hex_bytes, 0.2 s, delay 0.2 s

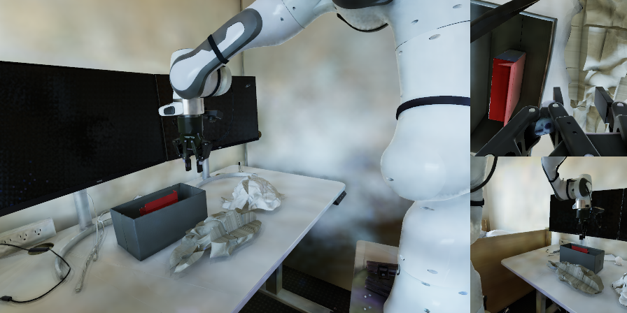R -139 219 773, -1 100 3, 89 2 -46, 39. Camera 458, -1 24 97, 100 4 0

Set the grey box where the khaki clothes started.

7FB7F17FD8087FF8138CB
